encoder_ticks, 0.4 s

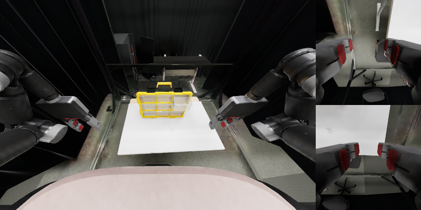R joints -34 72 -127 121 71 -138 -107, 348 -386 199, 6 -1 -100, 5 -100 2, 64. L joints -142 -75 115 -118 -65 148 -68, 340 425 189, 0 1 -100, -1 -100 -1, 105. Torso joints 59. Base. Camera 78 -1 714, 66 -1 -75, -1 -100 0
1665,2863,598,3427,2855,474,828,64,430,1197,3360,708,1306,3733,1278,105,59,0,0,2048

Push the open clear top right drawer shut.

1705,2865,542,3421,2872,520,858,66,430,1197,3360,708,1306,3733,1278,106,59,0,0,2048
